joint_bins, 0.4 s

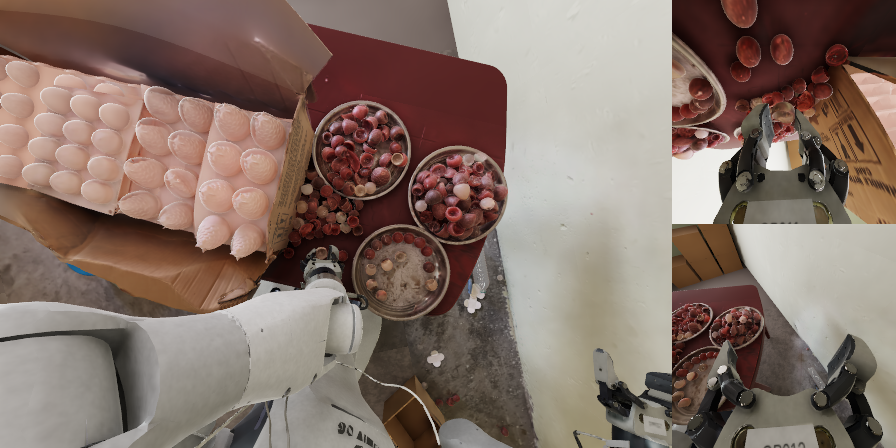R joints -80 -58 121 -130 -35 -8 79, 456 -350 297, 92 25 -29, 25 -97 -2, 126. L joints 133 77 -125 -134 46 -38 -29, 288 180 92, 22 24 -95, -42 90 13, 29. Camera 389 200 704, -3 -2 -100, 53 -85 0

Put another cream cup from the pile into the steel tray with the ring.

128 128 128 128 128 128 128 255 128 136 124 137 107 139 126 47
